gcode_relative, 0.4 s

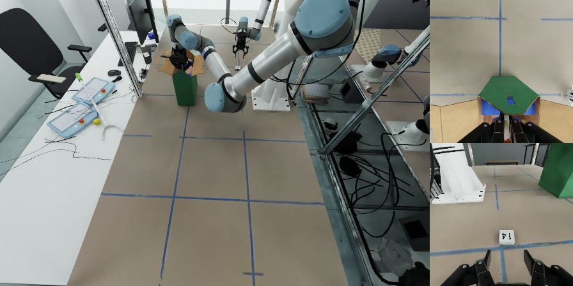R 208 -441 67, 9 76 -64, 99 -11 0, 66. L 613 70 264, 0 -6 -100, 100 -1 0, 10. Camera 388 1115 996, 1 -56 -83, -100 -3 1

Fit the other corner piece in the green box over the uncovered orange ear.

T1 G91 G1 X0.0 Y0.0 Z0.0 A0.0 B0.0 C0.0 S65.3
T2 G91 G1 X-0.1 Y0.4 Z-3.7 A0.0 B0.0 C0.0 S0.0
